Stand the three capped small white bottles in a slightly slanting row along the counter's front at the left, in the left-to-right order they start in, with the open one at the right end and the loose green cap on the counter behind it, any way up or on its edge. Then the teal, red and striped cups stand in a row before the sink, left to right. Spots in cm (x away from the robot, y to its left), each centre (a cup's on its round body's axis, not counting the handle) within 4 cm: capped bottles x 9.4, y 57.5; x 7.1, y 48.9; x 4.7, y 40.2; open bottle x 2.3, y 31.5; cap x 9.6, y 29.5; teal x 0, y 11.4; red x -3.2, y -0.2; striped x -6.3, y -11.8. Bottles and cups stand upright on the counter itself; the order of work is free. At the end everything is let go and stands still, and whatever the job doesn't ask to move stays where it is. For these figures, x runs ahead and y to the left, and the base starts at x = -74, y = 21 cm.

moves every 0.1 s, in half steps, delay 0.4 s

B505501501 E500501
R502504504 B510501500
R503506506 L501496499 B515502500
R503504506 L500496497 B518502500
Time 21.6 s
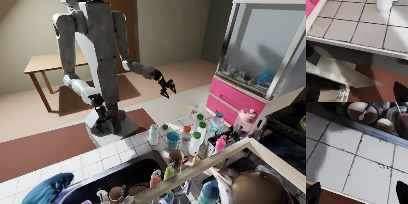C535 R429676420543564437428482432089e334641536 L541670516560561448427513433089e432641622 E500549

R502502504 B519503500
B519503500
B519503500
B519504500
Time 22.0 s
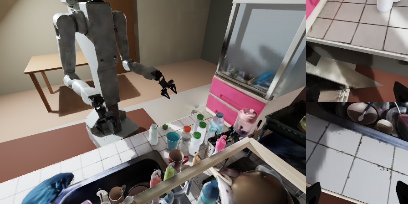C535 R430676419543564437428482432089e336641535 L542670515560561448427513433089e434641620 E500549

B519504500
B519504500
B519503500
B519503500
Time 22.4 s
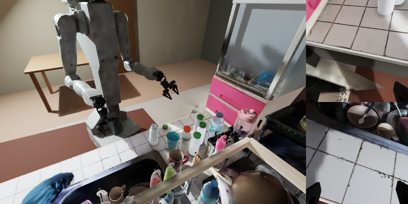C535 R434676415543564437428482432089e340641531 L546670511560561448427513433089e438641617 E500549

B519503500
B519503500
B519504500
B519504500
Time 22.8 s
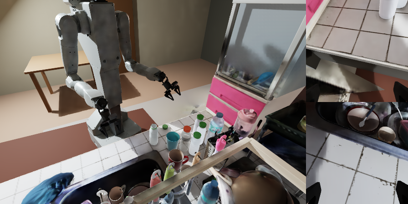C535 R438676412543564437428482432089e343641529 L550670509560561448427513433089e441641614 E500549

B519504500
B519503500
B519503500
B519503500
